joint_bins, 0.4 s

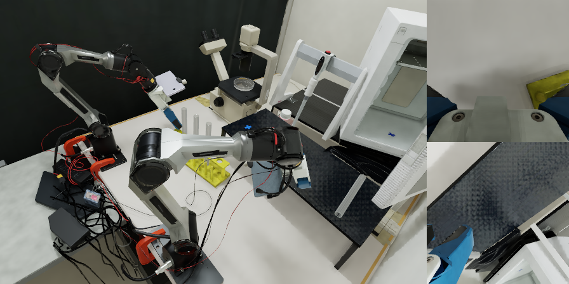R joints -34 69 -64 31 62 -44, 344 -374 208, 59 6 -80, 50 76 43, 41. L joints -15 68 -42 3 41 132, 287 209 70, 50 -18 -85, -21 -97 8, 142. Camera -196 -567 761, 51 54 -67, 77 -63 7

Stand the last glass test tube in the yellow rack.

95 147 119 149 128 34 75 128 128 128 128 128 128 255
